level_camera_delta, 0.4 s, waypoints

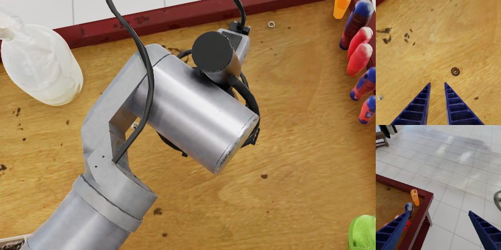R 270 554 348, -39 57 72, 87 -2 49, 103. L -29 697 202, 10 96 26, 93 0 -37, 27. Camera 733, -10 96 28, 99 11 0

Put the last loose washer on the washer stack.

L392503502500499500499
